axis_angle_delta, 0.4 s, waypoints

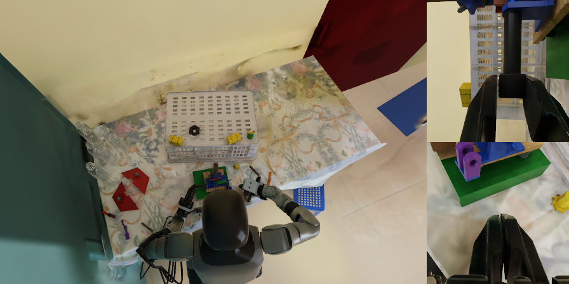R 253 -103 50, 38 68 -63, 91 -39 12, 0. L 255 112 83, 90 -43 7, 9 1 -100, 20. Camera -43 47 1163, 43 -3 -90, -6 -100 0

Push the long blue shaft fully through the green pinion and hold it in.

right position: 0.4 -0.8 1.3; rotation: -0.57 -0.38 0.73 27.9; gripper: 3.8
left position: -0.1 -0.2 -0.1; rotation: -0.19 0.57 -0.80 0.5; gripper: 0.0
